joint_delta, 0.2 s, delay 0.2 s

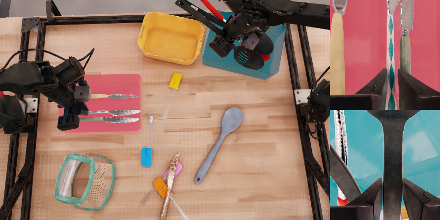R joints -43 98 61 -33 -1 175, 257 -186 74, 23 29 -93, -78 62 0, 18. L joints 25 66 24 -34 17 20, 32 263 28, -17 -36 -92, -98 1 18, 10. Camera -237 16 936, 28 -1 -96, -4 -100 0

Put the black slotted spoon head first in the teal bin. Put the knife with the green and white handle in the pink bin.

R500502498504500500482 L500503497507500500490
